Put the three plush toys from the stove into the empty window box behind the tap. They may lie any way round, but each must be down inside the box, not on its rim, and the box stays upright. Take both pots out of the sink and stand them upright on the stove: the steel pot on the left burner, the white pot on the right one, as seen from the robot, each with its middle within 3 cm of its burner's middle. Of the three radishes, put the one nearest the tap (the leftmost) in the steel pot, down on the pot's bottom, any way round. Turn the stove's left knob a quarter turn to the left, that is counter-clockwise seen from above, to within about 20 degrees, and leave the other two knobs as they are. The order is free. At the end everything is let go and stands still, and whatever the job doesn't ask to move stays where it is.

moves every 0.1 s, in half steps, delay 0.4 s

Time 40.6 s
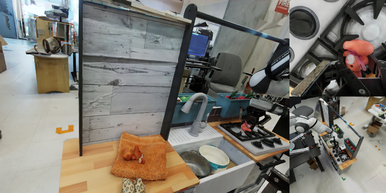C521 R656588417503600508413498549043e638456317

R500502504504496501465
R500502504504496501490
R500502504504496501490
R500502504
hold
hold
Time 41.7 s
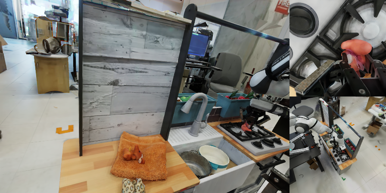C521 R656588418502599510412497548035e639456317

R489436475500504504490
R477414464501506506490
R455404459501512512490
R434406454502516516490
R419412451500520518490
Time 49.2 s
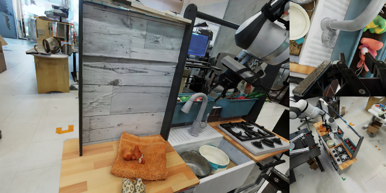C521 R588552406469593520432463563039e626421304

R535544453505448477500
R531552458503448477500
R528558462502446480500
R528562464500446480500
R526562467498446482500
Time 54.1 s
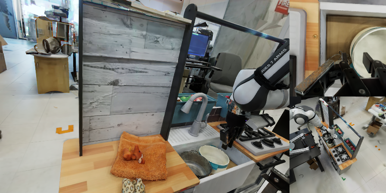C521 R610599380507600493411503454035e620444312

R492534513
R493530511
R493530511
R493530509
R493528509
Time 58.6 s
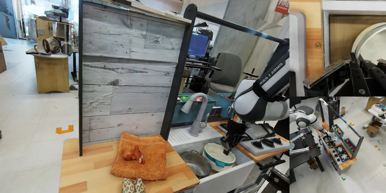C521 R614606381504600495409502458007e624449314

R546380464496546499493
R564396478496548497493
R577412489498548498493
R584426498498548498493
R585434502498548500493
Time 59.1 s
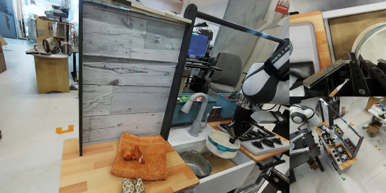C521 R615589381502600496403501477007e625436311

R585440506496548500493
R580442512498548500493
R579446519498550500493
R576450525498550500493
R576456527498550500493
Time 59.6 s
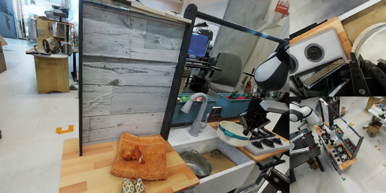C521 R630579384501600497400502507007e629428308

R576464531498550500493
R579472533498552500493
R579480537498552500493
R579486539500552500493
R578490543500552500493
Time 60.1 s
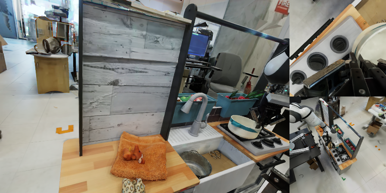C521 R646574390500600498407501537007e634428309

R578490545500554500493
R576490547498554500493
R577488549498554498493
R575488551500552498493
R551488540500538498493
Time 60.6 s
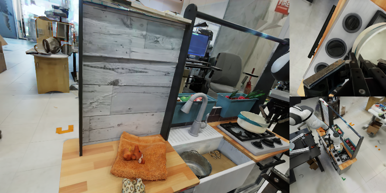C521 R662573397500600499424500565007e639432310

R545492537500534500493
R538494534498532500493
R532492528498526500493
R527500525498522500493
R521506520498516500493
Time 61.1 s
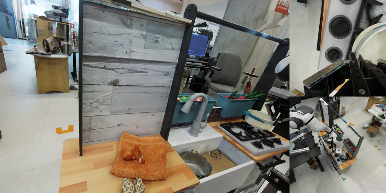C521 R676573404501600500448500585007e644439313

R516508516498514500493
R509504511498510500493
R505500507498506500493
R501498506
R500498504
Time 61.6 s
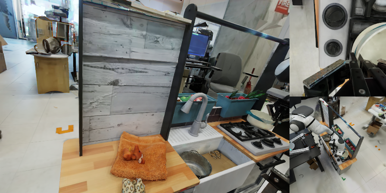C521 R682576408501600501460500592007e646446315

R500498504
R500500502
R500496502
R498496500
R498496500
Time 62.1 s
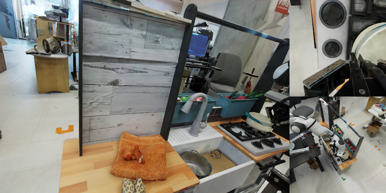C521 R683580409501600501462500593007e647450316

R498494498
R498494498
R498494498
R498494498
R498494498
R498494498
R498496498
R500496498
R500496498
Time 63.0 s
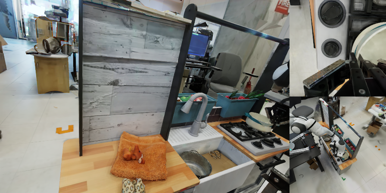C521 R683580410501600501463500593007e647451316

R500496498
R500496498
R500496498498500500521
R500496498498500498521
R500496498500500498521
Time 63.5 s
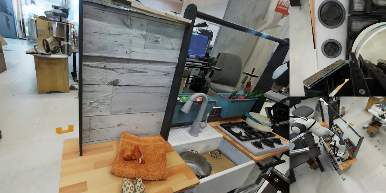C521 R683580410500600500463500593007e647451316

R500496500500500498511
hold
hold
hold
hold
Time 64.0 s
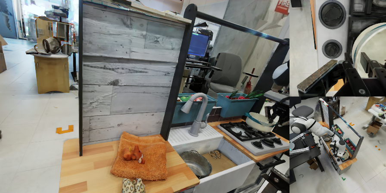C521 R683580409500600499464501593027e647451316

hold
hold
hold
hold
R502474498
R500448498
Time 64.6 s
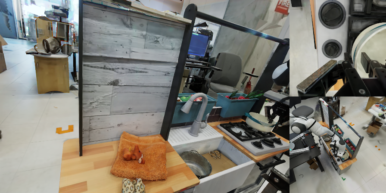C521 R683580409500600499463501593028e647451316

R484428486
R466414472
R441428449
R425446431496502502500
R418476419
R417498417500504500500
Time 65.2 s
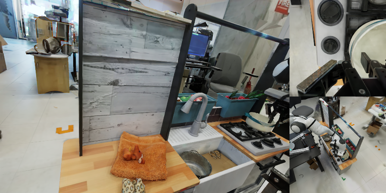C521 R683575411502600500463500593028e645448315

R422516419502504500506
R424526423502504502506
R424530427502502502505
R423530433
R424530437
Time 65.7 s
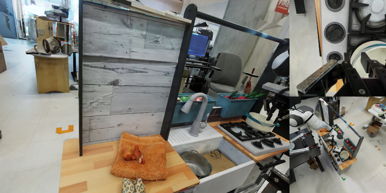C521 R671570403501600498464502593029e638437313

R429528444504502503500
R444518454504502503500
R459518465
R471518475
R475520481
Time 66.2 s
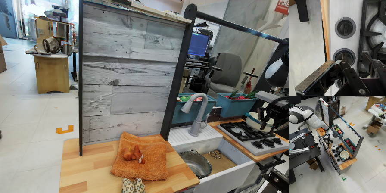C521 R658579392502600498466503594034e632435311

R480516488
R485520492
R488520497
R490522499
R490524501
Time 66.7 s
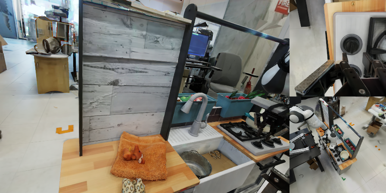C521 R652584387502600498466503594034e629435311

R490524503
R491524505
R491518507
R491512511504502503500
R491508511504502503500
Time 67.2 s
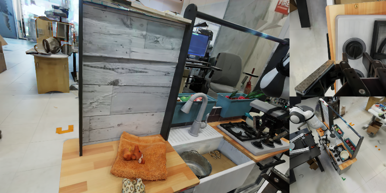C521 R652587385502600497466503594034e629437312

R492506513504500503500
R491504511504500503500
R493504509504500503500
R493506509504500503500
R493506509504500503500
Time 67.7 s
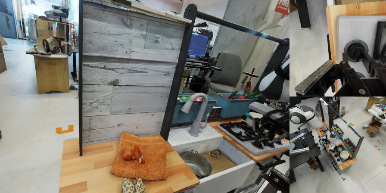C521 R652589385502600497467503594034e629438312

R493506509504500503500
R493504509504500503500
R493504509504500503500
R493504507
R495504507
R495504507
R495504507
R495504507
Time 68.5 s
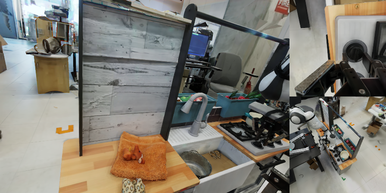C521 R651589385502600498467503594034e629438312

R495504507
R495502505
R498502502
hold
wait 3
R498500500500498500466
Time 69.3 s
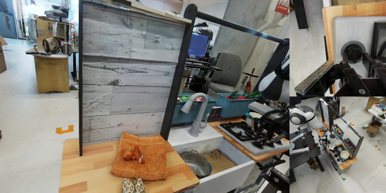C521 R651590386501600499468501595034e630438312

R498500500500498500466
R500500500500498500468
R500500500500498500479
R500500498500498500489
R500500500500498500492
R500500500500498500492
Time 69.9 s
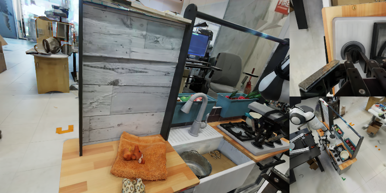C521 R651590386501600499468501595016e630438312

R500500500500498500492
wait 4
R500500500500484500492
R500500500500470500492
R500500500500444500492
R500500500500426500492
R500500500500406500492
R500500500500394500492
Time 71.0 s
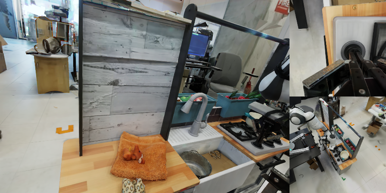C521 R651590386501600499465501594008e631438312

R500500498500388500492
R500500498502384500492
R500500498502384500492
R502500498502382500492
R502500498502392500492
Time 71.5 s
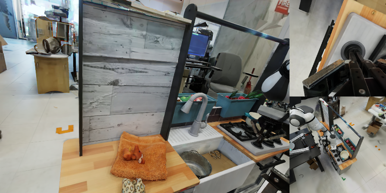C521 R651590387501600499424501565008e636438313

R502500498502402500492
R502500498502422500492
R502500498502436498492
R502500498502458498492
R504500498502474498492
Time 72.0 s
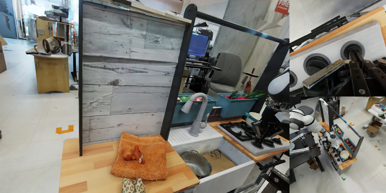C521 R650590387500600499400500500008e644437312

R504500498502486498492
R504500498502492498492
R504500498502494498492
R504500498502494498492
R504500498502494498492
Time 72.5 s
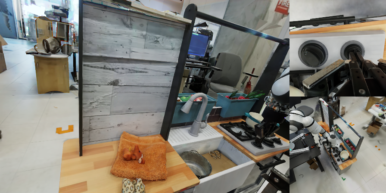C521 R650590387499600499405499470008e648437312

R504500498502494498492
R504500498502496498492
R504500498
R504500498
R504500498
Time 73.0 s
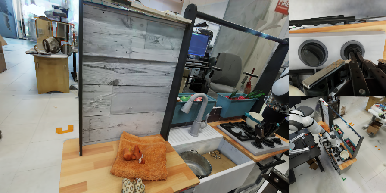C521 R650590387499600499405499469008e648437312

R504500498
R504500498502498498517
R504500498502498498517
R504500498502498498517
R503502492500498498508
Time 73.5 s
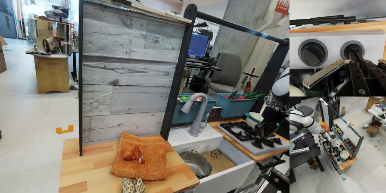C521 R650590387499600499405499468008e648437312

R503502490
R503502490
R501502490
R501500490
R501500490
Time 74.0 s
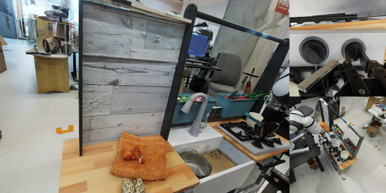C521 R650589388500600501406500467025e648437312

R501500492
R501500492
R499478490
R494454487
R469450478496506499500
R445448464496510497500
R423462451494514497500
R410478441493518495500
R408490439493518495500
R412496440493520495500
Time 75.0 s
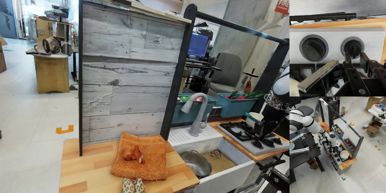C521 R649587388500600502406500467025e647436312

R419496444495522493511
R423496445495522493511
R425494447495522493509
R423494449497522492500
R425492451497522492500
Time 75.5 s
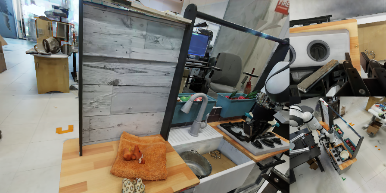C521 R631587381500600499403500474026e638432310

R425494451497522492500
R425494451497522492500
R425496451497522494500
R426498453497522494500
R428500454497522492500
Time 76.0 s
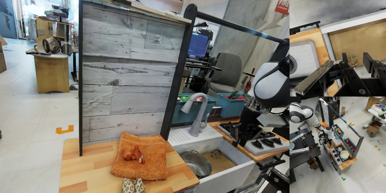C521 R615589374501600497401501484036e627432309

R454498467497518492500
R458500471497518492500
R464502472497516494500
R468504472497516494500
R475504475497514494500
